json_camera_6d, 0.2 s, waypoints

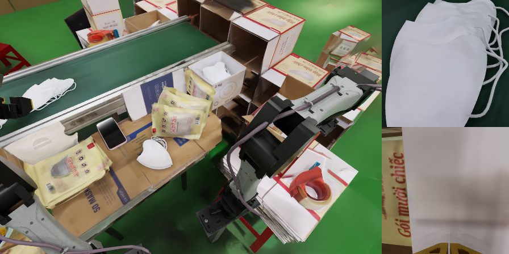R 373 -6 673, 5 30 95, 63 73 -26, 0. L -569 -83 667, 11 -31 95, 99 9 -8, 93. Camera 726, 1 -60 -80
{"right": {"position": [0.373, -0.006, 0.673], "rotation": [0.771, -0.620, 0.148, 0.635, 0.727, -0.261], "gripper": 0.000}, "left": {"position": [-0.569, -0.083, 0.667], "rotation": [0.057, -0.947, -0.315, 0.993, 0.087, -0.083], "gripper": 0.093}}

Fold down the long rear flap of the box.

{"right": {"position": [0.367, -0.020, 0.665], "rotation": [0.758, -0.637, 0.137, 0.649, 0.721, -0.242], "gripper": 0.000}, "left": {"position": [-0.570, -0.083, 0.667], "rotation": [0.056, -0.947, -0.315, 0.993, 0.087, -0.084], "gripper": 0.094}}
